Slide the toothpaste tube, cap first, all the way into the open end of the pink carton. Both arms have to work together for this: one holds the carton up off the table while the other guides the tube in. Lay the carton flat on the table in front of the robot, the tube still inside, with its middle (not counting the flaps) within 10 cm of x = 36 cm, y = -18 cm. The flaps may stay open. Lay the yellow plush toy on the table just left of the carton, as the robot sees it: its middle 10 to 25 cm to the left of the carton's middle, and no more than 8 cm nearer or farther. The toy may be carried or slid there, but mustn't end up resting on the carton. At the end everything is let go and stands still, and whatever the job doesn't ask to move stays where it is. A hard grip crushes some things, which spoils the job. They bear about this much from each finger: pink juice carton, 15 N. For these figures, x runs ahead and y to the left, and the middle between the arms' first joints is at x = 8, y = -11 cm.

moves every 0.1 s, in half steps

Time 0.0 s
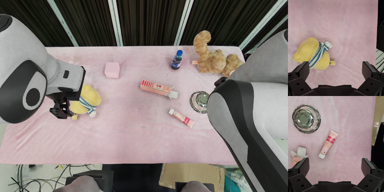C568 R562632293501600500495500400085e558547175 L440633299500600498494498400085e433546182

R499516502502504504477 L524516512500502497471
R499532502502508507477 L545532524500504494471
R499548504504512511480 L568548534498506490475
R497562503504514514489 L580562538495506488485
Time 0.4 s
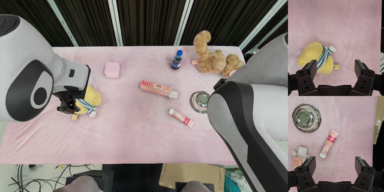C568 R562635293498600501493501400063e558547175 L445635302503600500492500400059e432545185

R497568503504516517500 L584570539493506489495
R497570503504516517500 L585570542492504488500
R497552503503514513500 L562552531494502492500
R497552503503512513500 L563548534494502492500
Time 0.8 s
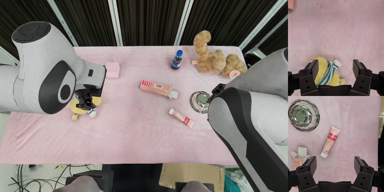C568 R562642294492600503487502401062e559546177 L455643307508600498488499401056e432541196

R496552505503514513500 L566548537495502491500
R496558505504516514500 L577552541495504488500
R496564505504516514500 L585558545495504488500
R497568503504516514500 L586564546493506489500
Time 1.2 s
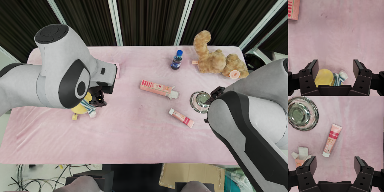C568 R562649294487599506480503402062e560545179 L465649311513599498487500401056e433539205

R497568503503514515500 L587566549492506488500
R496552502503510513500 L563550537492506491500
R495550503503510513500 L562550539493506489500
R493552505504508514500 L565552541496508489500
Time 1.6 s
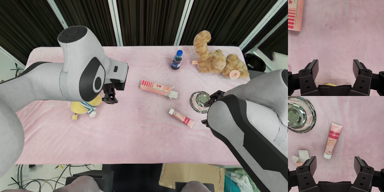C568 R563656295482598508473503404062e561544183 L474656316517599496485498401056e436539217

R491558505504510514500 L576556546497508487500
R492564504506510515500 L584564547495508488500
R492568504504510514500 L588568548495508488500
R493568502504510514500 L587570549495510488500
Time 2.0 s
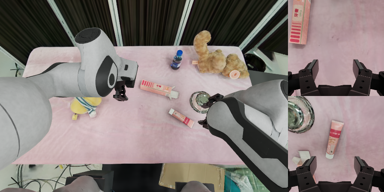C568 R562662295477596512468504405062e562542187 L483661321521598495483499401056e439539227

R493552502502506510500 L564554538495508491500
R496552502502506510500 L564554538495508491500
R496554505504508511500 L567554541496506489500
R496560505504510514500 L576558546497508487500
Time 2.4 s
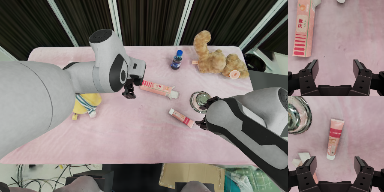C568 R562668296471594515462503408062e566541193 L493669326526596493480499402056e443542239

R497566503504510514500 L585566548496508486500
R499570502504510511500 L587570549496508486500
R500570500502510510500 L588572550496508486500
R503572500502510510500 L588574550496508486500
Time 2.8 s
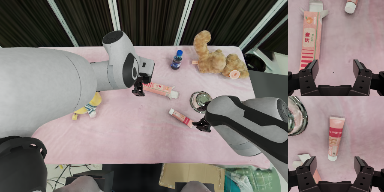C568 R561676297464591520456502410062e569540203 L504676332531595492477499403056e448547250

R503570500501510508500e495496605 L590572552496508486500
R506566502502510507500e482498605 L585568551497508487500
R510552506502506501500 L567556541499506489500
R511546509500504500500 L559550536498506490500
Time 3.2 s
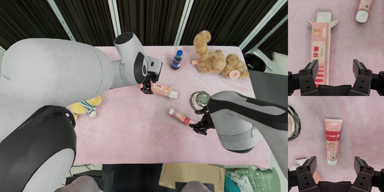C568 R560683296459588524450501413062e569539212 L513683337535593490474499403056e452553260

R511542509500504500500 L550544531498504490500
R508538509 L547538529499504492500
R508536506500502500500 L543536526499504492500
R503532505 L539532522499504492500
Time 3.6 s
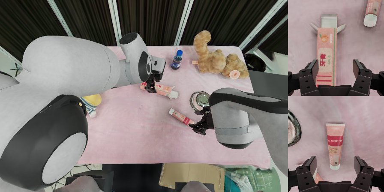C568 R561687297460588526448501415062e567539220 L519687340537592489473499404056e454557265

R502526504499500502500 L534530518498504493500
R499524504499500504500 L531528516500504494500
R499522504 L530526514500504494500
R499522504500500503500 L528526513500502494500
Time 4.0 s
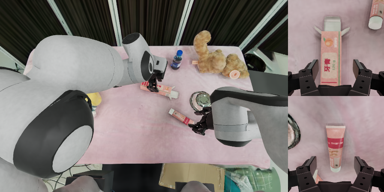C568 R561690297459587527446501416062e565540224 L522689342538592488472499404056e455560268

R499522504 L527526512500502494500
R499518504 L522522511
R497514503 L518520507
R499512502 L515516507
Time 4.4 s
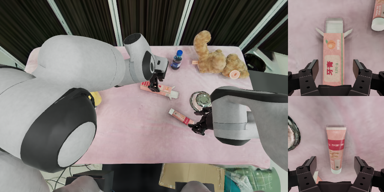C568 R561691297459587527446501416062e564540226 L524690343539591488472499404056e455561269

R499510502 L513514506
R499510502 L512514505
R499510502 L513514503
R499508502 L512514502
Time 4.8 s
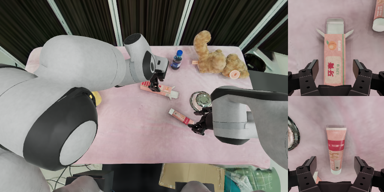C568 R561692297458587527447501415062e564540227 L524691343540591488471500404056e456562270

R499504502 L509510502
L504506501
hold
hold
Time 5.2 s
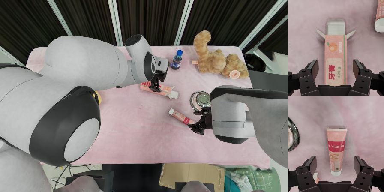C568 R561692298459587526447500415062e563541229 L525693344540591488471500404056e456563271

L497496500
L497496500
L497496497
L497498497
L497498497
L497498497
L497498497
L497498497
R498518499500502503500 L497516497
R498534499 L497532497
R500548497 L497544497
R507546498 L498540499
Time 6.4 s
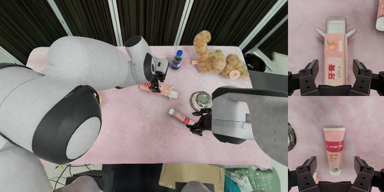C568 R560695297456585528445500416062e562541232 L525695344540591488471500404056e457564272

R510548501497498495500 L500540500
R507544504497498495500 L502534501
R505540504 L504530501
R503540503 L506528502
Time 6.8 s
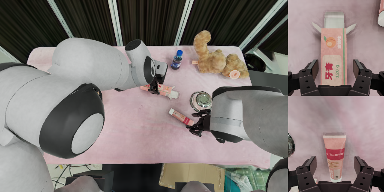C568 R561699297457586529445500417062e559543238 L524699343540591488471500404056e457566274

R502538501 L507528504
R500536500 L506526505
R500536500 L508526506
R500532500 L508522506
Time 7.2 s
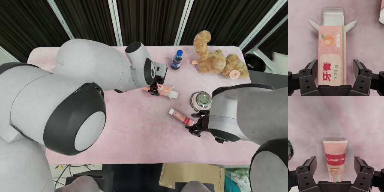C568 R561702297457586529445500417062e556545242 L524702343540591488471500404056e457567275

R500526500 L509518508
R500522500 L509512508
R498518499 L508510509
R498516499 L506508508
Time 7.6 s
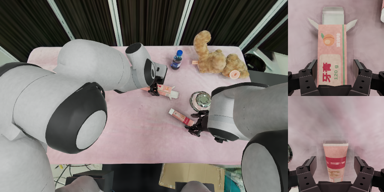C568 R561703298458586528445500416062e555546245 L524703343540591488471500404056e458568275

R498512499 L506508508
R500510500 L506508505
R503504500 L505506504
L503504503
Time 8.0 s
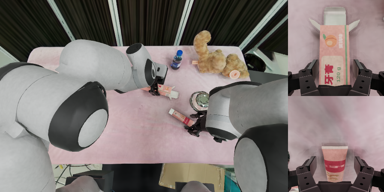C568 R560705297458587526446500416062e554547247 L525704343540591488471500404056e458569276

hold
hold
hold
hold
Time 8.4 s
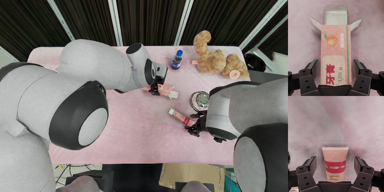C568 R561705297459587526446500416062e554547247 L525704344541591488471500404056e458569276

hold
R497496500
R497496500
R497496500
R497496500
R497496500502500501460 L498498499500500500486
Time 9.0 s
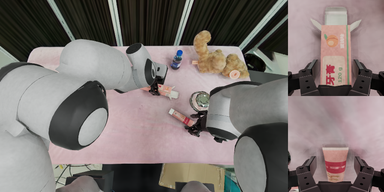C568 R561705297458587527446500416060e554547247 L526704344541591488471500404055e458569276

R497496500502500501460 L498498499500500500486
R497498500502500501460 L498498499500500500490
R498498499502500501460
R500498497500500500460
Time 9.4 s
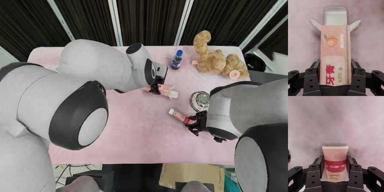C568 R561705298458587527446500416035e554547247 L526704344541591488471500404042e458569276

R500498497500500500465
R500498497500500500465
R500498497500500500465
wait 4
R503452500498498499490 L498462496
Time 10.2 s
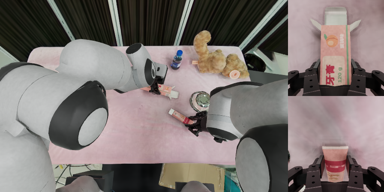C568 R560705297458587527447500415035e555546245 L525704344541591488471500404042e458569276

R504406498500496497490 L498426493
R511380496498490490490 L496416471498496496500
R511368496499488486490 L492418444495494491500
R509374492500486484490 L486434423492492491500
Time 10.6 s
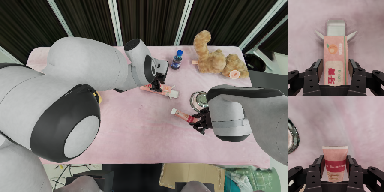C568 R563692297461590519455500411035e563541228 L527694342544589490473502404042e455563271

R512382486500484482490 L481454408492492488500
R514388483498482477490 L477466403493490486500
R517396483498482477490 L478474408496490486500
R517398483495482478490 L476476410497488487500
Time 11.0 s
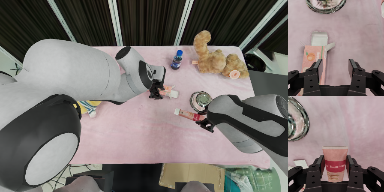C568 R565676296468594514467503406035e568540203 L526689330553584489478501402042e451556265

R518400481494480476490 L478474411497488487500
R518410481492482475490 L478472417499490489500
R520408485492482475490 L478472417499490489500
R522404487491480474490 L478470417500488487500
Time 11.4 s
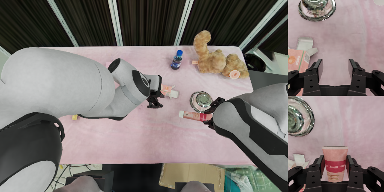C568 R568663293478597509480504402035e563542187 L524685318560579491484500401042e448551257

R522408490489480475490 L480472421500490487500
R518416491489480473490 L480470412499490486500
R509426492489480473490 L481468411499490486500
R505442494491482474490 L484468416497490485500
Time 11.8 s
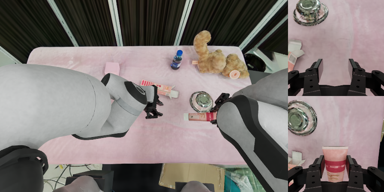C568 R570651291488599504494503400035e560545179 L522683306566575495491501400042e447546249

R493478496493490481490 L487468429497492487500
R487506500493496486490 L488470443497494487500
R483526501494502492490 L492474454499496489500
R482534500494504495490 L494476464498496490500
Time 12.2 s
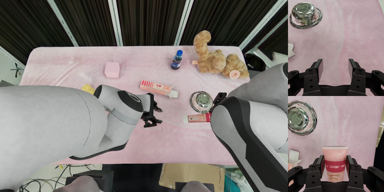C568 R568650290493600502499502400035e558546177 L521680298569572497495501400042e447543240

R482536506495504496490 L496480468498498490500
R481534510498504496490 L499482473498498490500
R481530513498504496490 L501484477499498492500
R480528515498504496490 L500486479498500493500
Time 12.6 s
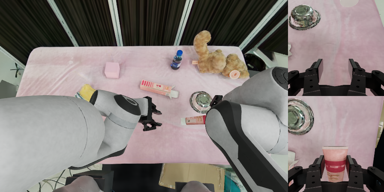C568 R566654289494600501499501400035e558545178 L520679295571570498497501400042e447542236

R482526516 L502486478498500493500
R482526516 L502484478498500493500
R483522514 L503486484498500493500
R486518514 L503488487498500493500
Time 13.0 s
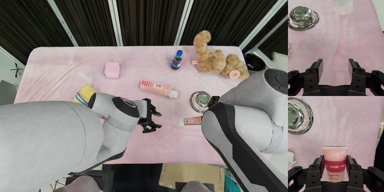C568 R565656289495600500500500400035e559545180 L520678293572569498497500400042e447541234

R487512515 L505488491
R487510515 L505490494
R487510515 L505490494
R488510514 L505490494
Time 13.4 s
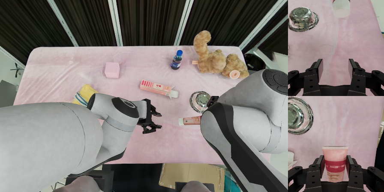C568 R565656289495600501499501400035e559544180 L520678292573569498497500400042e447541234

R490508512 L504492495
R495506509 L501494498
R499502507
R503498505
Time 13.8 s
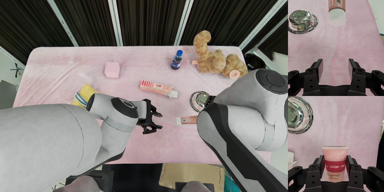C568 R563658290495600500497500400035e559544183 L520677292574567498497500400042e447541233

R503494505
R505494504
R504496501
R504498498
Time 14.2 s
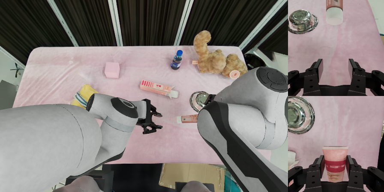C568 R563657291495600501497500400035e559543183 L520677292574567498497500400042e447541233

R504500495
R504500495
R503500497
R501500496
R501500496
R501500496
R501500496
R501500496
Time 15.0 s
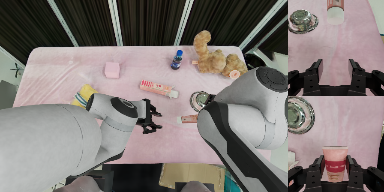C568 R564657291496600500497500400035e559543183 L520677292574567498497500400042e447541233

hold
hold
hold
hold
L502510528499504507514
